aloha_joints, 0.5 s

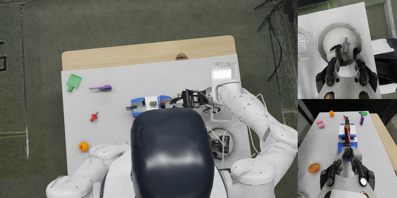R joints -56 -49 25 -63 -90 -46 -40, 322 -94 98, -1 94 -35, 100 1 0, 11. L joints 61 -102 1 -54 76 -17 -22, 116 -256 28, -11 -66 -74, -99 17 0, 32. Camera 93 29 1625, 16 -1 -99, -9 -100 0
[1.057, -1.779, 0.010, -0.943, 1.331, -0.300, -0.391, 0.26, -0.982, -0.857, 0.433, -1.095, -1.568, -0.801, -0.694, 0.09]

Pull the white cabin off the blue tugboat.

[1.018, -1.574, -0.047, -1.292, 1.266, -0.324, -0.554, 0.27, -0.982, -0.857, 0.433, -1.095, -1.568, -0.801, -0.694, 0.00]
